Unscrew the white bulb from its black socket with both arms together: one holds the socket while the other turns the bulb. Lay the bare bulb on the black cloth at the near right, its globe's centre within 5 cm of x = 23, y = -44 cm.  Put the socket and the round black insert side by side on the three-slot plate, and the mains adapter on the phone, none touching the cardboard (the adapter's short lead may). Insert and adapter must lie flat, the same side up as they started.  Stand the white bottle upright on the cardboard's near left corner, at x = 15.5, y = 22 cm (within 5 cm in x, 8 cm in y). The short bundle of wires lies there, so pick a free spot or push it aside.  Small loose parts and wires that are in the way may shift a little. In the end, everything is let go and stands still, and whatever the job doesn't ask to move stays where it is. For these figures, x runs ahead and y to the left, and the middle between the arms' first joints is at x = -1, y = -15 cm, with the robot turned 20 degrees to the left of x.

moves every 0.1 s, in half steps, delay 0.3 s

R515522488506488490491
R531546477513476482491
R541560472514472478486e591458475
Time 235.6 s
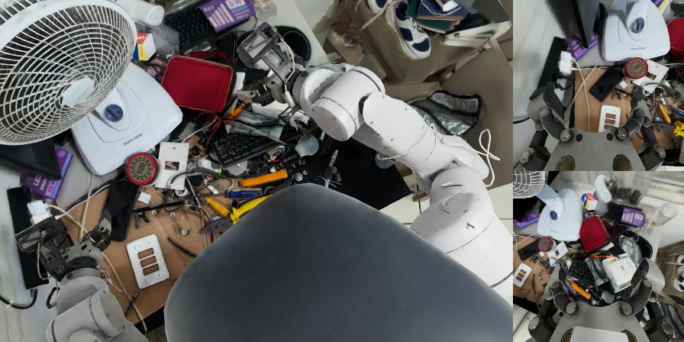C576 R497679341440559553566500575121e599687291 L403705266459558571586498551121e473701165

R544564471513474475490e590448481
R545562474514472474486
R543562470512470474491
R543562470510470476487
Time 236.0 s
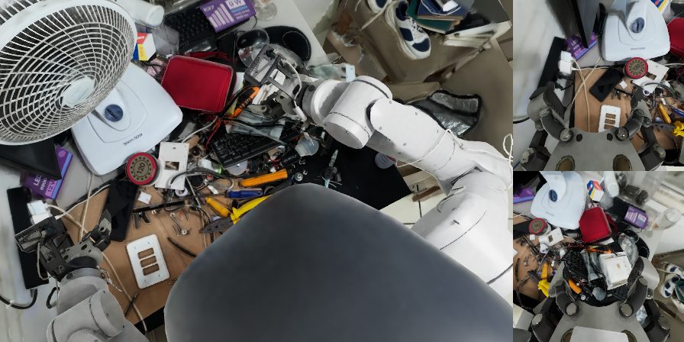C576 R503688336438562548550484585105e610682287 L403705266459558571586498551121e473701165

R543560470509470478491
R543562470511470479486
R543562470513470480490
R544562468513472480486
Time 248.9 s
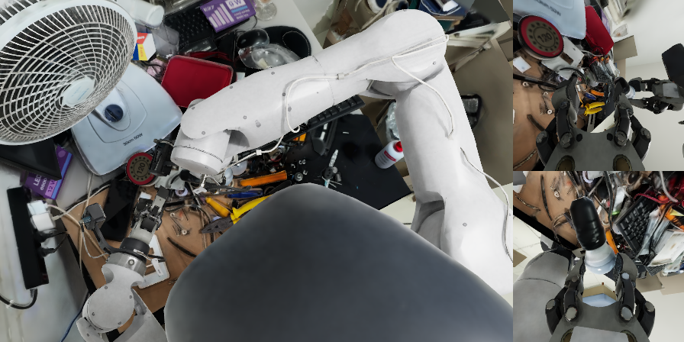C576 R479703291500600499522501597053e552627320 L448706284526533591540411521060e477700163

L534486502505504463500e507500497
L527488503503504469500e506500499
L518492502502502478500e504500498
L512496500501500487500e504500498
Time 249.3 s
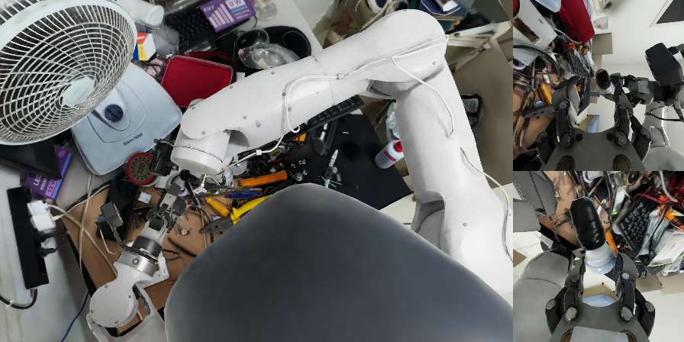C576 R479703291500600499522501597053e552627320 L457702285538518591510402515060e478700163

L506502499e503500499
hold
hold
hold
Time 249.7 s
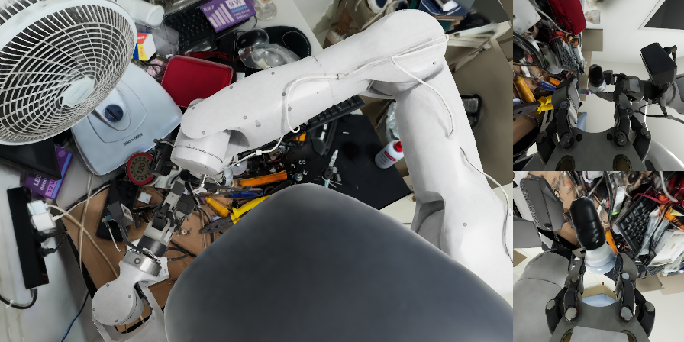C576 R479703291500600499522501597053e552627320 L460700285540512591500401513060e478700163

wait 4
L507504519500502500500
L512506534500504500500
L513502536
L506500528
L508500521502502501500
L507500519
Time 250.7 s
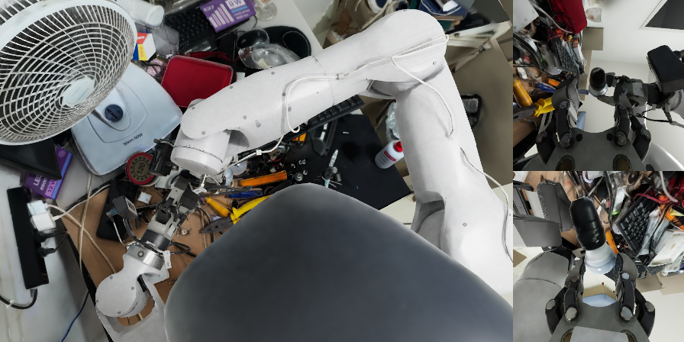C576 R479703291500600499522501597053e552627320 L461702289541513590499401514060e478701165

L505498518
L504498517
L502498511
L505498510
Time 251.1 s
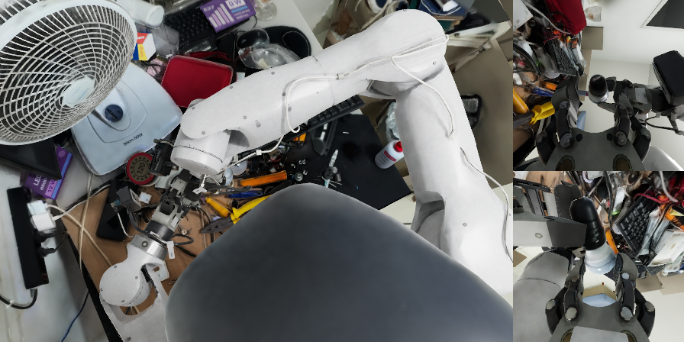C576 R479703291500600499522501597053e552627320 L463703293542512590499401514060e477701169

L504500512
L504498512
L500498507501500503460
L500498504501500503460
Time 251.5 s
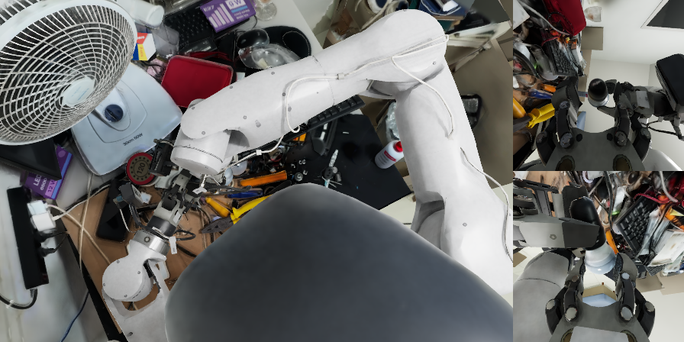C576 R479703291500600499522501597053e552627320 L464703295542512590499401514060e477701170

L499498502502500501462
L499498502500500500472
L499498502500500500472
L499498502502500501472
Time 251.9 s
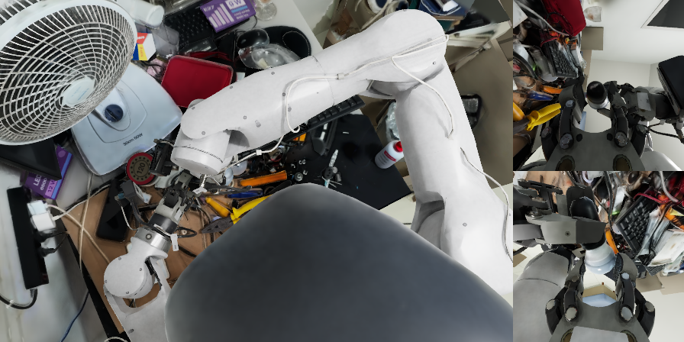C576 R479703291500600499522501597053e552627320 L464703296542512590500401514038e477701171

hold
hold
hold
hold
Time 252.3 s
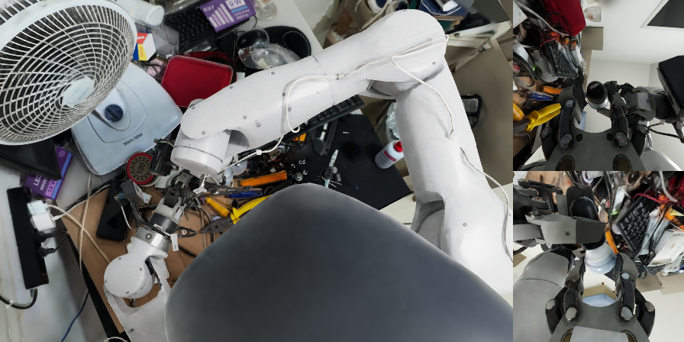C576 R479703291500600499522501597053e552627320 L464703296542512590500401514038e477701171

R501500498500500500528
R501500498500500500528
R500500500500500500521
R502500501500500500505
hold
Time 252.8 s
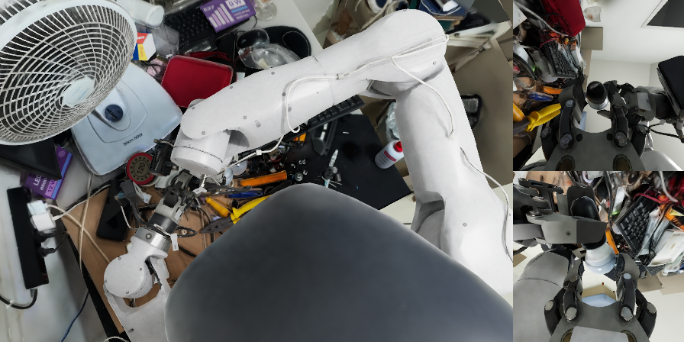C576 R479703291500600499522501598067e552627320 L464703296542512590500401513038e477701171

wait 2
R499500502493506515500
R499498502487514528500
R505500503485518531500
R506500502484516533500e588532511
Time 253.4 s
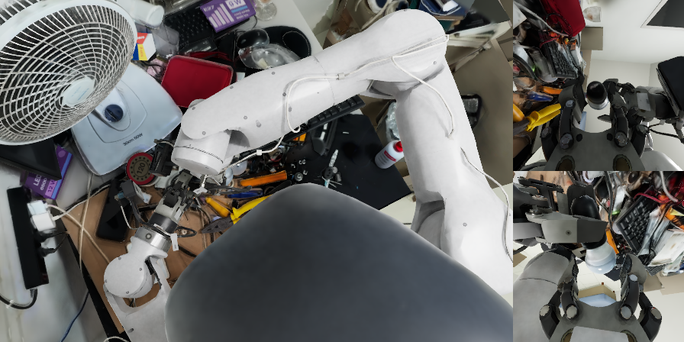C576 R478702291495600497523504597079e555629321 L464703296542512590500401513038e477701171

R509502501484514533500e589534504
R510502504485514531500
R509504501485516531500
R507506500484516533500
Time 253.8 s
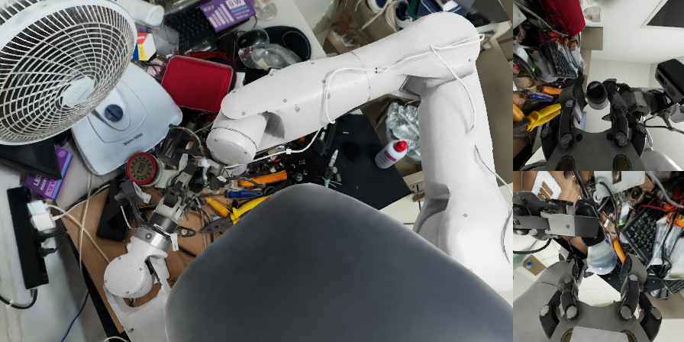C576 R478701292470595489530520593079e571635322 L464703296542512590500401513038e477701171

R508508498482516532500
R510508499484516530500
R509508501485516531500
R509508501485516531500
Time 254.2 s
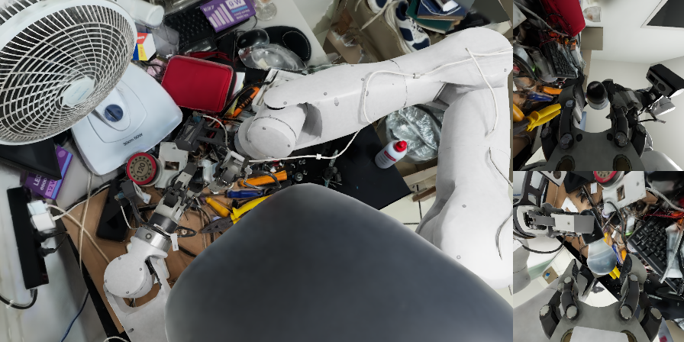C576 R478701292449585484533536588079e586642321 L464703296542512590500401513038e477701171

R509508501484516530500
R508510498484516530500
R506512499484516530500
R505516496484514530500
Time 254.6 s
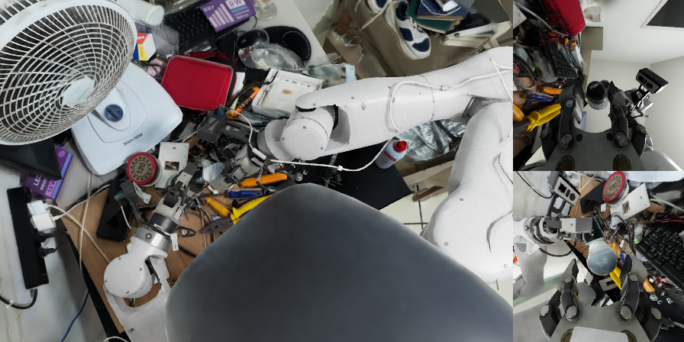C576 R478701292428568483531553579079e600647315 L464703296542512590500401513038e477701171

R499516497485514528500
R499518497485514528500
R497514498485514531500e509530486
R497516498484516530500e501536487
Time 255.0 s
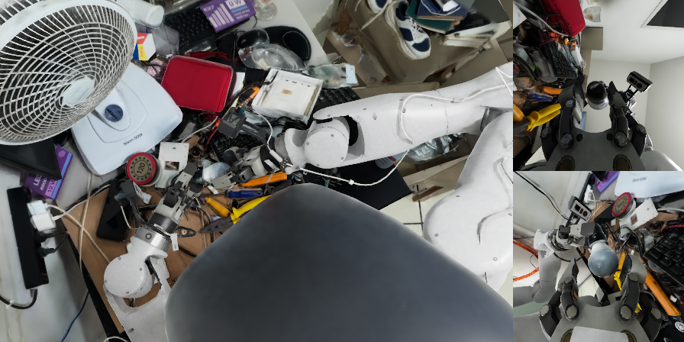C576 R477701292411543486523569569079e608650310 L464703296542512590500401513038e477701171

R493512496484514530500
R493510493484512530500
R492508495484514530500
R492508495484514530500
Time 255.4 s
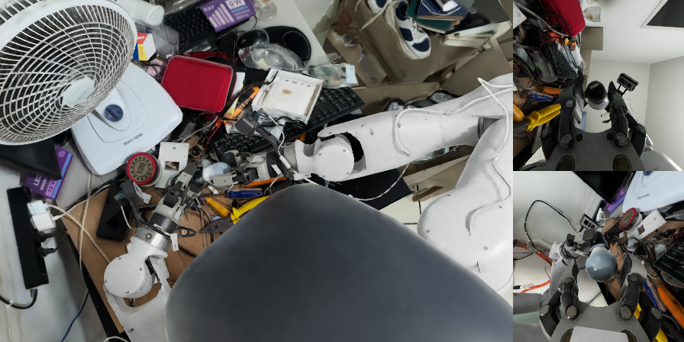C576 R476701293403521492512579560079e609655308 L464703296542512590500401513038e477701171

R495510492490508515500
R498512492
R499502497
hold
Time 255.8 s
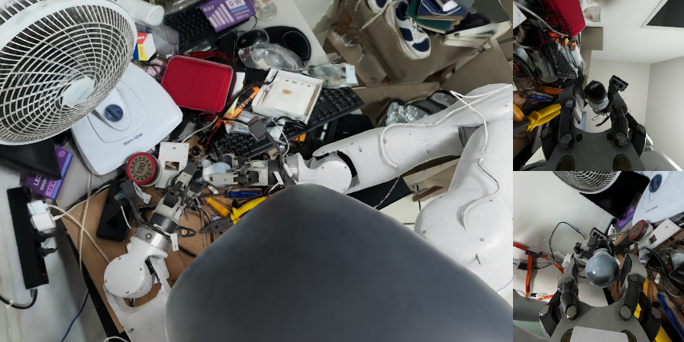C576 R474700293400500501500586551079e605662308 L464703296542512590500401513038e477701171

hold
R501502498500498500460
R501502498500498500460
R500502500500500500464
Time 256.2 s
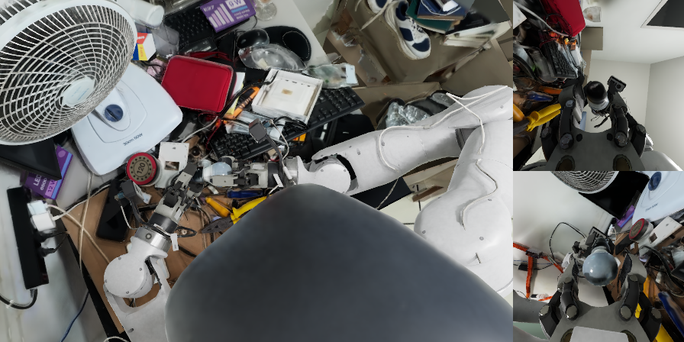C576 R474701292400499501500586551079e605663307 L464703296542512590500401513038e477701171

R500500500500500500476
R500500500500500500476
R500500500500500500476
R500500500544500502490
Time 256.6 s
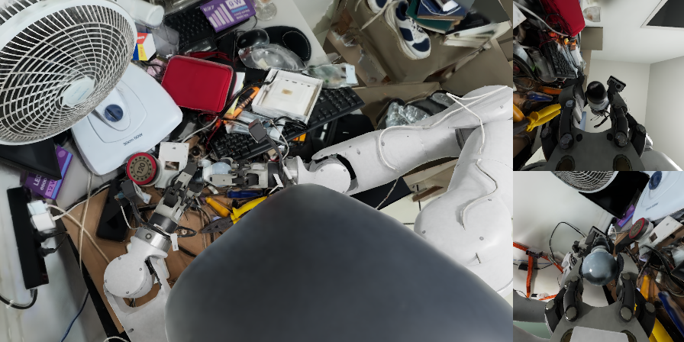C576 R474701292400499501500586551055e605663307 L464703296542512590500401513038e477701171

R500500500587500501490
R500500500600500499490
R500498500600500499490
R500498500600500499490
R500498500599500501490e501502498
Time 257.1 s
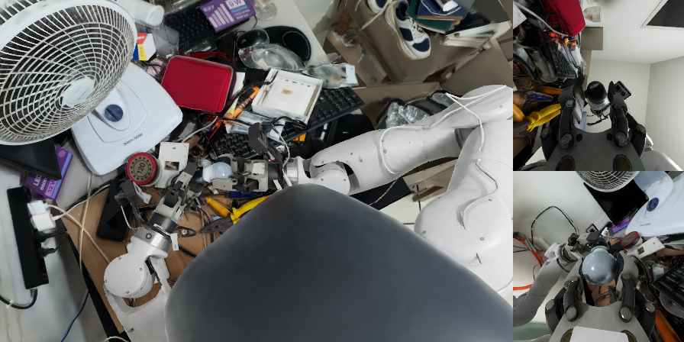C576 R474702292400499500500549587055e604663308 L464703296542512590500401513038e477701171

R500500500587500501490e502504497
R500500500574500499490
R501500498555500499490
R503500499540500500490
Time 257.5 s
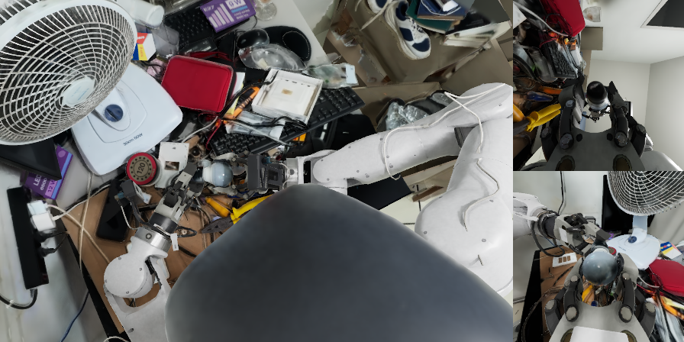C576 R474702292400499500500486599055e604662308 L464703296542512590500401513038e477701171

R506500499536500499490
R507498500536500499490
R507500500536498499490
R507500500538498500490
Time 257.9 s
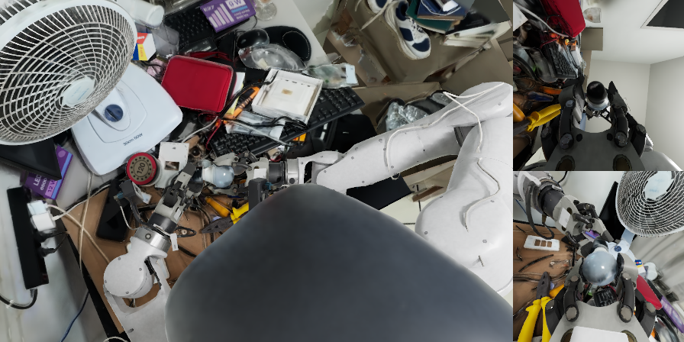C576 R475702292400500500500445584055e604662309 L464703296542512590500401513038e477701171

R507500500533500500490
R506500499529500499490
R503500499514500500490
hold
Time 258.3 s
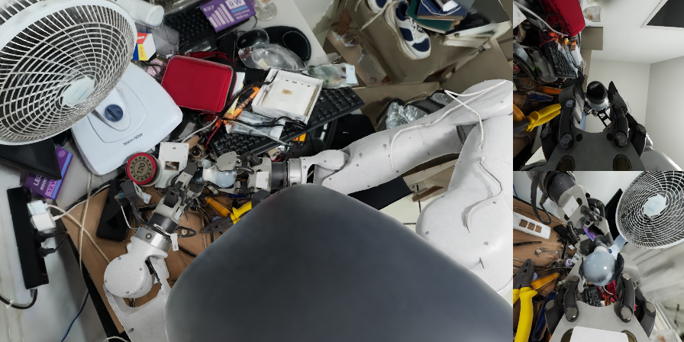C576 R476703292400500499500427568055e604660309 L464703296542512590500401513038e477701171

hold
hold
R519500500
R536500499
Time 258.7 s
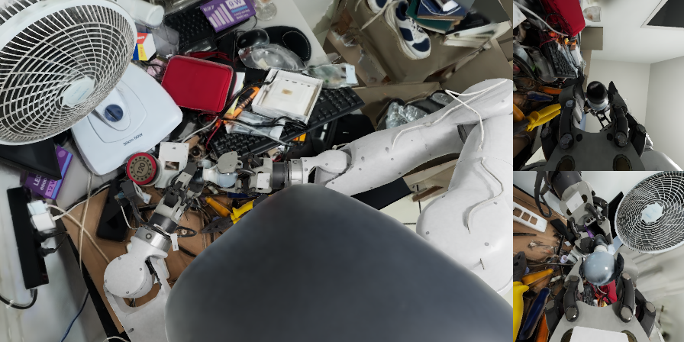C576 R476703292400500499499421561055e606659309 L464703296542512590500401513038e477701171

R556506498490504496490 L487504483498500515490
R569510496480508494490 L476510466497500531490
R546510498486506496490 L483506475498500522490
R546512498485506493490 L481508474499498521490
R560510495478508493490 L475510465500498531490
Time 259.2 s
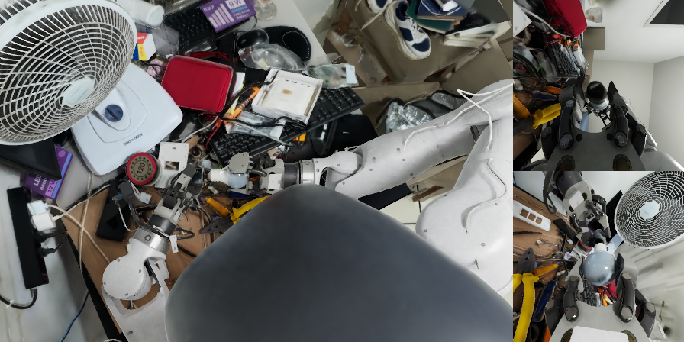C576 R486703291400502502500425567055e611656306 L462703293541517590511402514038e476701169

R547512497487506494490 L481508474499498521490
R548512499487508494490 L483506475498498522490
R561510496478510493490 L476510466499498532490
R547512497484506495490 L484506473499500521490
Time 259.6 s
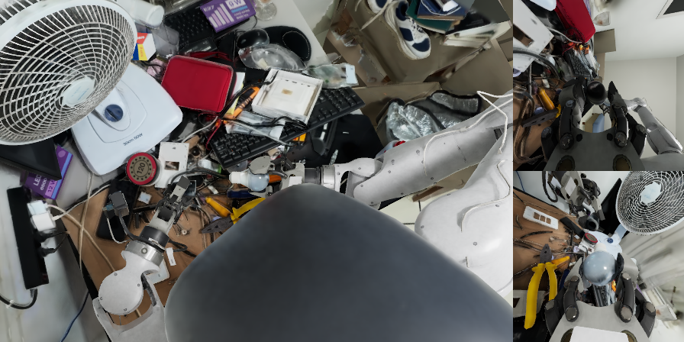C576 R496705290400506505500433574055e618650303 L458705288536524590525404515038e473700162

R547512497487506494490 L482508472497500519490
R560512495480508494490 L475510465497500531490
R546512498485506493490 L481508474499498523490
R546514498485506493490 L484508473499498521490
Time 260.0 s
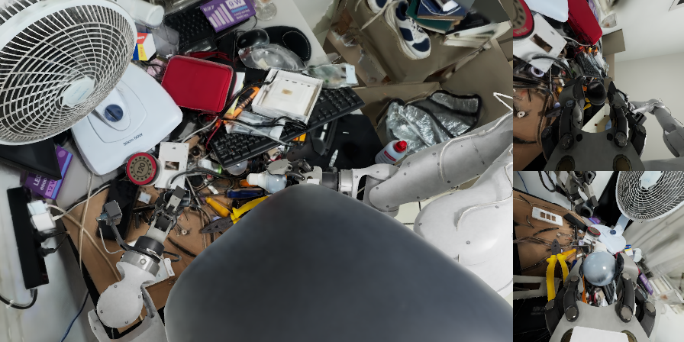C576 R504706289401509509502441581055e622646300 L455706283531530590540410516038e471699157

R560514495480508494490 L476510463498500529490
R550516496485506493490 L479506473498500522490
R549518498485506493490 L480510471498498522490
R560518498478508493490 L476514463500498531490
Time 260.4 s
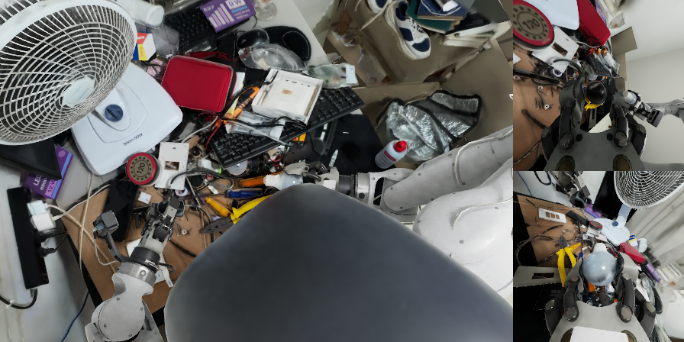C576 R516709288402514513505454589055e626639296 L450708277523537590559421517038e470696150

R548518499485506493490 L483512470499500521490
R548522502490504494490 L483514470497500519490
R559526500484506495490 L476518463497498531490
R547522501489506495490 L484516473498498522490
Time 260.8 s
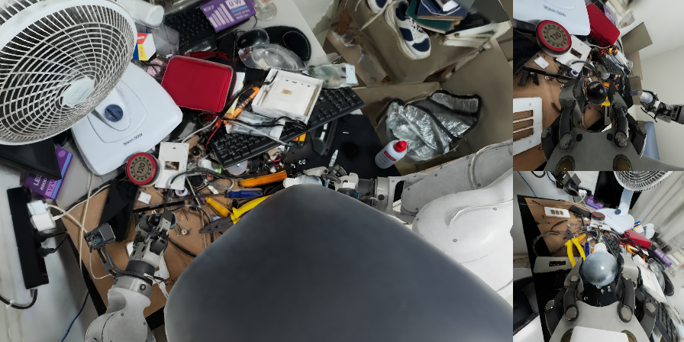C576 R526712288403520515507464593055e629634293 L446710271516541590570431519038e469693143

R547524501489504495490 L488516474499500521490
R558530501484504495490 L479520466498500529490
R547526501490504494490 L485518472496500521490
R544526502490504494490 L488520474497498519490
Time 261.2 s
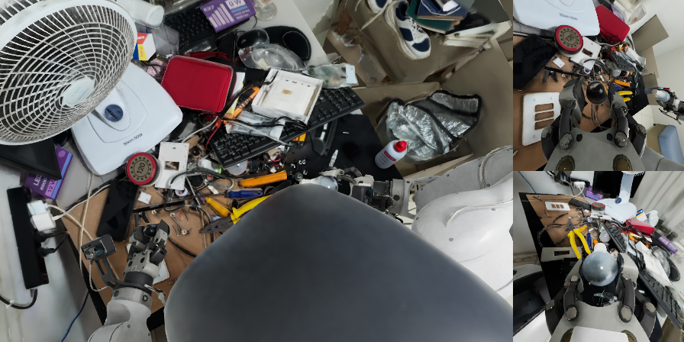C576 R534715288404523516509471595055e630631292 L443713266508543590580444520038e470691138

R556530502484506495490 L481524469499498528490
R550528503489506495490 L488522474497500519490
R548528502489504495490e495500508 L488524474496500521490
R557534500484504495490 L483530468498500529490
